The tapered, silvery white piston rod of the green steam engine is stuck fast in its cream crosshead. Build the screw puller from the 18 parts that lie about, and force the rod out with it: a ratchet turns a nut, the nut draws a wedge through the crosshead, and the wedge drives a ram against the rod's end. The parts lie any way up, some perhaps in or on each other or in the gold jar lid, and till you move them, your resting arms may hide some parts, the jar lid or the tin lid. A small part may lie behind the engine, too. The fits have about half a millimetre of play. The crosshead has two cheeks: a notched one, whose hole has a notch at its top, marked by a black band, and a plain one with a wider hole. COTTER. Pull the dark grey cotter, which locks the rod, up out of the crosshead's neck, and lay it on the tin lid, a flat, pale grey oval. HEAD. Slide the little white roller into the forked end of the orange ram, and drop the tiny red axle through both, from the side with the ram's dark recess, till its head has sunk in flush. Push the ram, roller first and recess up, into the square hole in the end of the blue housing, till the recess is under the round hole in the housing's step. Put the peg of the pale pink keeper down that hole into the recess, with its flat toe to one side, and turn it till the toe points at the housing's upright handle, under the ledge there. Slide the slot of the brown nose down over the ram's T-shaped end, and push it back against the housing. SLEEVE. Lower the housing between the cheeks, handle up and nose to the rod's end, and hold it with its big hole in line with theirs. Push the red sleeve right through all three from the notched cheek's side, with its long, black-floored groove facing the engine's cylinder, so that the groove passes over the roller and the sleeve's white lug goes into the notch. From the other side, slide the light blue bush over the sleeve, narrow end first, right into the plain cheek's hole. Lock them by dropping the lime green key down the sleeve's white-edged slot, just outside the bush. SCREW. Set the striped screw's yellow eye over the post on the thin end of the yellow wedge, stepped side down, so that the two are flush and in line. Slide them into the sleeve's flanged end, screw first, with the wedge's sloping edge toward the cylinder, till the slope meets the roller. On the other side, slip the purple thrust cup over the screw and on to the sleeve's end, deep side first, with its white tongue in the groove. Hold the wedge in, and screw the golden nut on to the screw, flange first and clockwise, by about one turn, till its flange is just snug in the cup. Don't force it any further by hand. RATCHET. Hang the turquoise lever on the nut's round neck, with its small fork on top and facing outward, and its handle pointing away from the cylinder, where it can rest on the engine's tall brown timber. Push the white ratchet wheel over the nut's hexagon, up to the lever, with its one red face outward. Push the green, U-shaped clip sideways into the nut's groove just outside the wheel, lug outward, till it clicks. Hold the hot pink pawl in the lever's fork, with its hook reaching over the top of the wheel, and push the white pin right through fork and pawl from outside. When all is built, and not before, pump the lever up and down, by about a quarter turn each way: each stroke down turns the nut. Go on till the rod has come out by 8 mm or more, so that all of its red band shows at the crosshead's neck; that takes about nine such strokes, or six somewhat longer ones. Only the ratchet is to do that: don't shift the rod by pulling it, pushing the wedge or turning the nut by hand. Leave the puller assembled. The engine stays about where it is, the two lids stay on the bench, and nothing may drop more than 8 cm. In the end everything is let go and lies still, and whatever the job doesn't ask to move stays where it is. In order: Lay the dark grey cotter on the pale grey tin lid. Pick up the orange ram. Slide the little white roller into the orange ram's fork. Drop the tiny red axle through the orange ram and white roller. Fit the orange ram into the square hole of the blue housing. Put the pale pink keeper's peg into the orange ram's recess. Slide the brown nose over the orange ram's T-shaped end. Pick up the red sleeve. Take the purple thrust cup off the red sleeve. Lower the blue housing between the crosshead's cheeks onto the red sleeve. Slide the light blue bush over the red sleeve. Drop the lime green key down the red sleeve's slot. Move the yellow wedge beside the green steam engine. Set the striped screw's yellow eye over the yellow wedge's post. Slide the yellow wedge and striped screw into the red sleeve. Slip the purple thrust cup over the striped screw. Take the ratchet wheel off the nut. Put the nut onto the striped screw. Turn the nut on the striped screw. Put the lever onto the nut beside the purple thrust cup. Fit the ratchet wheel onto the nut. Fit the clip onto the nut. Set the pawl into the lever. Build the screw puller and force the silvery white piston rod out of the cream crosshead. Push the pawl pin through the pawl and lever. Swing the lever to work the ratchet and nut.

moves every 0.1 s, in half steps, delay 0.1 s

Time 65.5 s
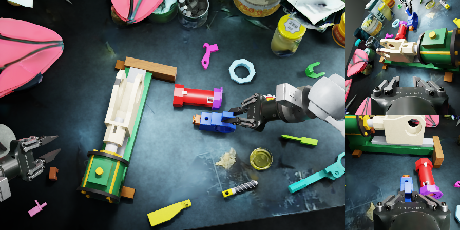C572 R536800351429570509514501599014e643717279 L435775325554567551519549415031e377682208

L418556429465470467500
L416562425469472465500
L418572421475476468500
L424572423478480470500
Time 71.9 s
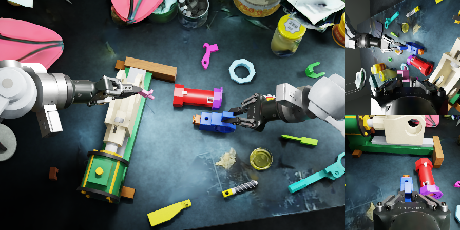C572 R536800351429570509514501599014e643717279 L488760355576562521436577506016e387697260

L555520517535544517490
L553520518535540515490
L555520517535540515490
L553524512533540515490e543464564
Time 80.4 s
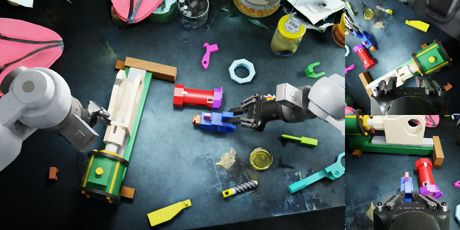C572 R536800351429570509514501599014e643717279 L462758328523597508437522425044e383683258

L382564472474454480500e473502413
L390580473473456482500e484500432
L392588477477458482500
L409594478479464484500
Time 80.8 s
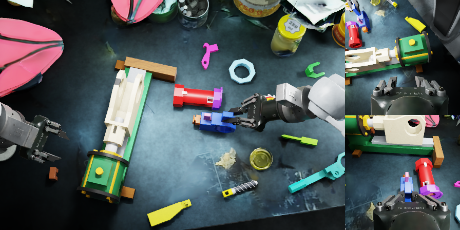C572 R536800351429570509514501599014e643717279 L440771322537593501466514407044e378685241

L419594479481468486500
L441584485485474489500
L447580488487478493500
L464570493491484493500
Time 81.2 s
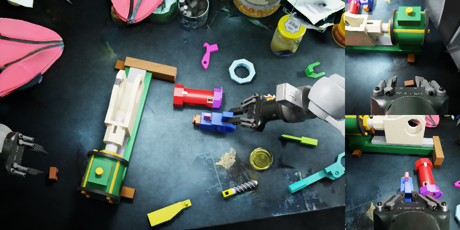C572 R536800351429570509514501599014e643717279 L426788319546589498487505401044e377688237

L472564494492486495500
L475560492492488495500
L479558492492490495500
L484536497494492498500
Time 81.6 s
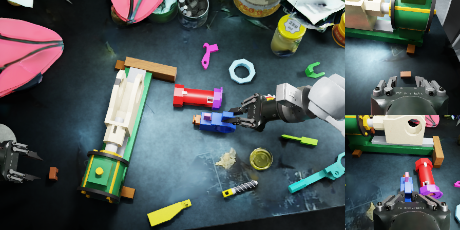C572 R536800351429570509514501599014e643717279 L421802317550587498496500400044e378692239

L492514499
hold
hold
hold
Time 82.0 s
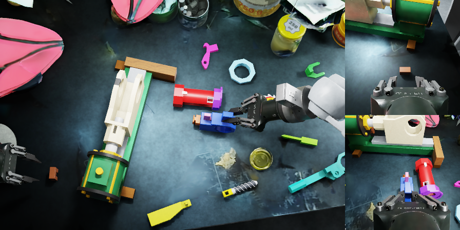C572 R536800351429570509514501599014e643717279 L420804317550586498498499400044e379693241

L514524499
L528546500
L528548496
L518538496
L510528499
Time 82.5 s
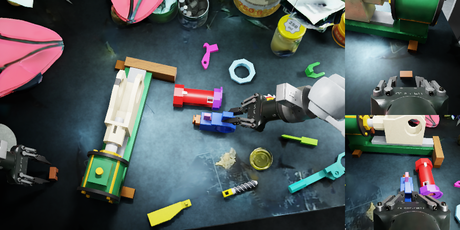C572 R536800351429570509514501599014e643717279 L425811317551586498498499400044e380696244

L510524497
L504514498
L500506496
L496502498500500502460
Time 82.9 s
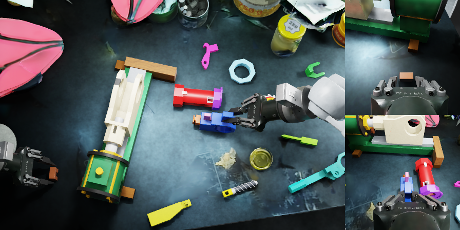C572 R536800351429570509514501599014e643717279 L427814317551586498498499400044e380697245

L498502498500500500460
L500500498500500500467
L498500498500500500471
L498500500500500500471
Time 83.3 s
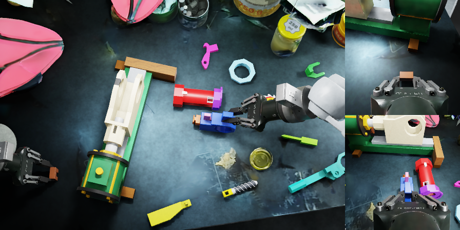C572 R536800351429570509514501599014e643717279 L427815317550586498498499400030e380697244

L500500500500500500471
L500474500
L500446500
L502428504
L506428504
L506456502
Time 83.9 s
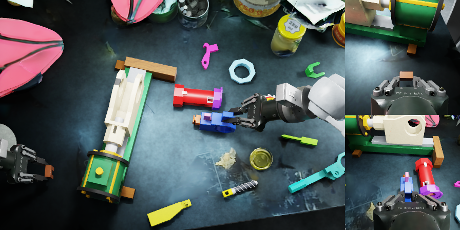C572 R536800351429570509514501599014e643717279 L426805317550587498499498400030e379694241

L504484502
hold
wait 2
L520448506
L535398513
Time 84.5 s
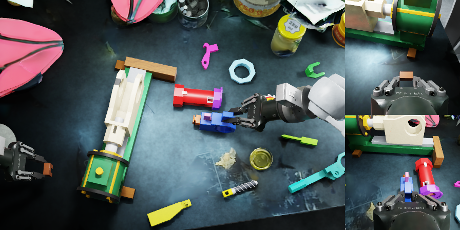C572 R536800351429570509514501599014e643717279 L427799316550587497499497400030e378691240

L556376531504504498490
L568384528504506498490
L582398531502506500490
L591406536
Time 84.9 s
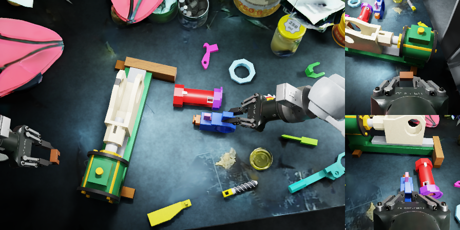C572 R536800351429570509514501599014e643717279 L437778321550587497498498400030e378687240

L605424541502506498490
L609436543502506498490
L617458544502506498490
L618470548502506500490e537484591
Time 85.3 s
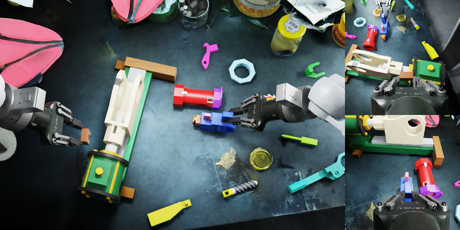C572 R536800351429570509514501599014e643717279 L458764330551586496495499400030e382685253

L621492546e546488596
L616508550502504500490
L610532547
L608544547500504500490
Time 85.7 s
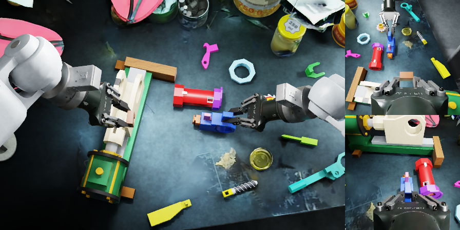C572 R536800351429570509514501599014e643717279 L483763339551586495491500400030e391685272

L601562543
L595576542500502500490
L573586534
L562586531
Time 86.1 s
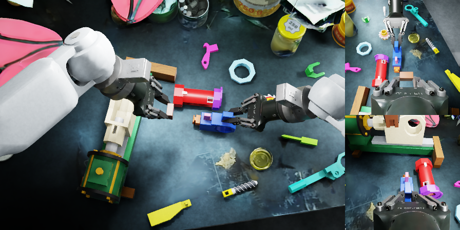C572 R536800351429570509514501599014e643717279 L506777348551586494488500401030e407693288

L542582526500500500490
L535576519
L523566516
L517562513
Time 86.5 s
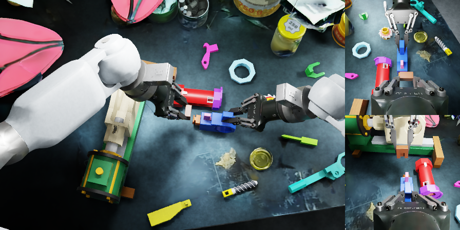C572 R536800351429570509514501599014e643717279 L514791351551586493488500401030e416701293

L513558511
L513556511500500500490
L507534507
L500512504
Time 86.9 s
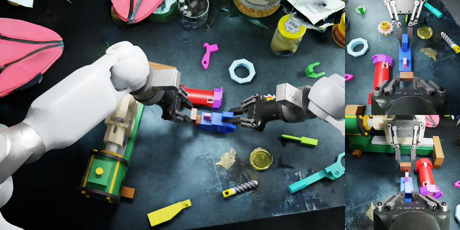C572 R536800351429570509514501599014e643717279 L517802352551586493487500401030e421706295

L498500506
L498500504
L498500504
L498500504
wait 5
L500506502
L500514502498502502490
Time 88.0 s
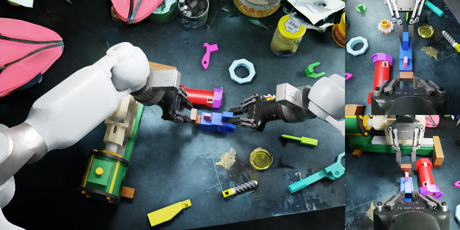C572 R536800351429570509514501599014e643717279 L517803353551586494488500401030e422707295

L502516498
L502514496
L500516496
L500518496
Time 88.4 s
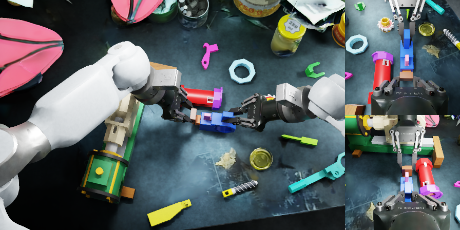C572 R536800351429570509514501599014e643717279 L517805353550586492487499401030e423708296

L502514496
L500518496
L500518498
L500516498
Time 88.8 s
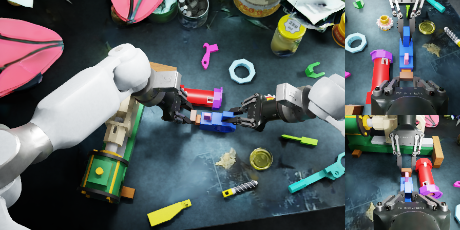C572 R536800351429570509514501599014e643717279 L517807353550586492487499401030e424709296

L500512498
L500506498
L502502498
hold
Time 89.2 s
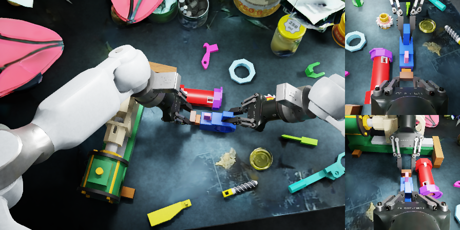C572 R536800351429570509514501599014e643717279 L517809353550586492487499401030e425709296

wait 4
L506502499
L512500497
L510500497
L510498497
L514498497
L514498497
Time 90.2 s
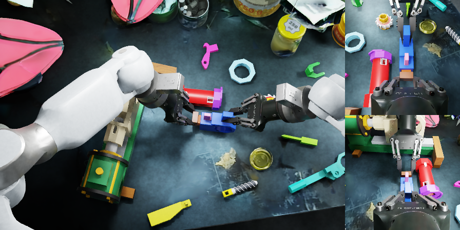C572 R536800351429570509514501599014e643717279 L518809353550586492487499401030e425710296

L508498499
hold
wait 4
R500500500500500500515 L502498500498500500514
R500500500500500500515 L502498500498500500511
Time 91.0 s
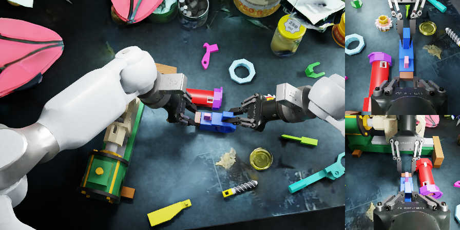C572 R536800351429570509514501599014e643717279 L520809352550586492487499401030e426710296

R500500502500500500513 L500500500500500500510
hold
hold
hold
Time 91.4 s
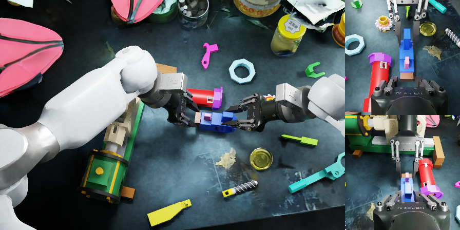C572 R536800351429570509513501599027e644717279 L520809353550586492487498401040e426709296

hold
R514486499 L490480501
R528472496 L478462504
R544456498 L467446509506498500530
R551450494 L465442509512498501530
R534468497 L471468510532496505522
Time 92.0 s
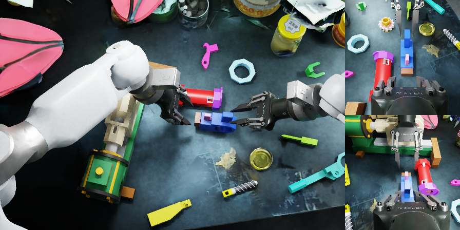C572 R542794350429570509514502599027e647712277 L514802354550587495488501401056e420706294

R512490499 L479494514549494510506
R498498496 L488508499551496510500
L492508497551496508500
L486510501551494508500
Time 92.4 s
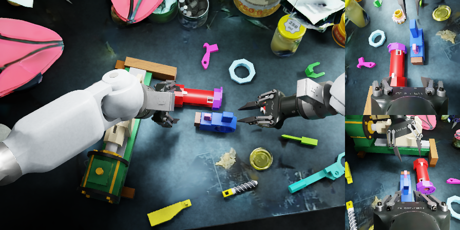C572 R545791350429570509514501599027e649708276 L508800360542586529493535406070e409705286

L484512499551494510500
L488510497547496510500
L490510497542496507500
L496506498524498504500
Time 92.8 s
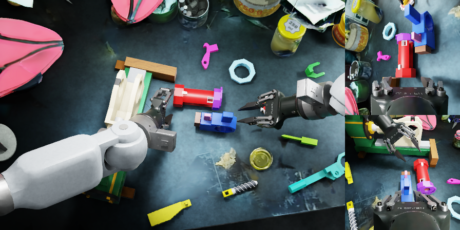C572 R545791350429570509514501599027e649708275 L504801363534572561493566426070e404712279

L501508492
hold
hold
hold
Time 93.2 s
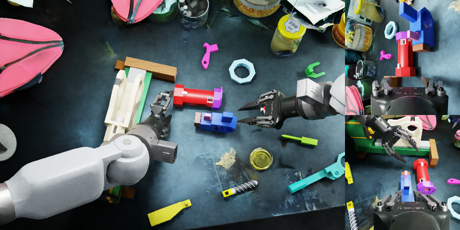C572 R545791350429570509514501599027e649708275 L503802362533568565492571430070e404715277

L509516517
L517534534
L515538535
L505530531
L502522524
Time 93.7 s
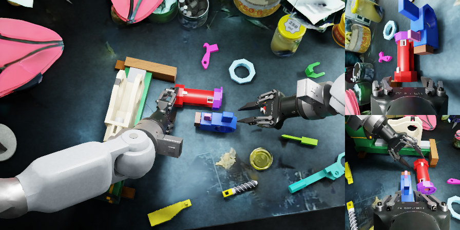C572 R545791350429570509514501599027e649708275 L507808368533568565492571430070e409718280

L504518520
L501512512
L500506504
L500502500500500500460
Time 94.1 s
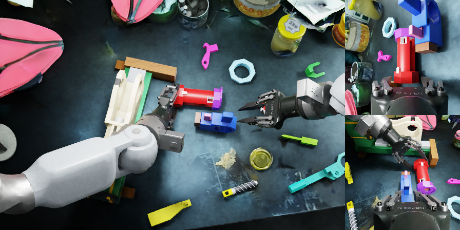C572 R545791350429570509514501599027e649708275 L507810370533568565492571430070e411719281

L500500500500500500460
L500500500500500500460
L500500500500500500460
L500500500500500500460
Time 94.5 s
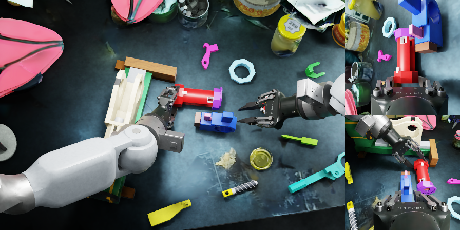C572 R545791350429570509514501599027e649708275 L507810370533568566492571430056e411719281

L500500500500500500460
L500472500
L500446500
L504424504
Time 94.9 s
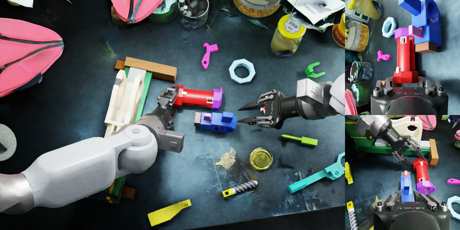C572 R545791350429570509514501599027e649708275 L507807370532569565492570429056e410717282

L506422502
L506452500
L504478502
hold
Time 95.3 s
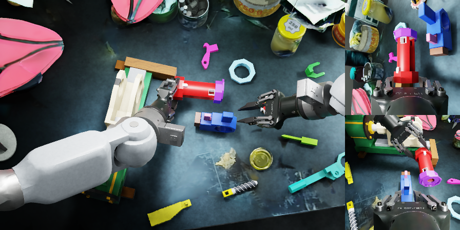C572 R545791350429570509514501599027e649708275 L507797370533568565492571430056e408713282

hold
hold
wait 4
L500502500495500490490
L500504500490498481490
